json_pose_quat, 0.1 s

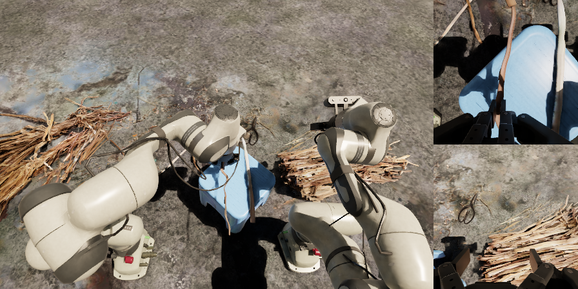R 348 -449 409, 49 -2 -87, -2 -100 1, 88. L 226 -28 335, 1 0 -100, 0 -100 0, 10. Camera -192 13 1213, 51 -2 -86, -4 -100 1
{"right": {"position": [0.348, -0.449, 0.409], "rotation": [0.010, 0.967, -0.009, 0.255], "gripper": 0.088}, "left": {"position": [0.226, -0.028, 0.335], "rotation": [0.001, -1.000, -0.001, -0.005], "gripper": 0.010}}

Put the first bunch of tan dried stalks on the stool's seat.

{"left": {"position": [0.216, -0.037, 0.334], "rotation": [0.003, -1.000, -0.002, -0.003], "gripper": 0.000}}
